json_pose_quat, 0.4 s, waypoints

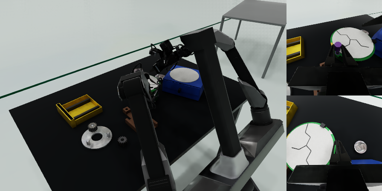R 523 -116 129, 72 26 -64, 35 -94 0, 0. L 451 59 134, 88 -37 -31, -39 -92 -1, 18. Camera -218 593 694, 61 -53 -59, -66 -75 0
{"right": {"position": [0.523, -0.116, 0.129], "rotation": [0.073, -0.891, -0.161, -0.418], "gripper": 0.000}, "left": {"position": [0.451, 0.059, 0.134], "rotation": [0.114, 0.792, -0.164, 0.577], "gripper": 0.018}}

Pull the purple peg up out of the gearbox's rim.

{"right": {"rotation": [0.072, -0.892, -0.160, -0.417]}, "left": {"position": [0.419, 0.079, 0.152], "rotation": [0.102, 0.832, -0.183, 0.514], "gripper": 0.000}}
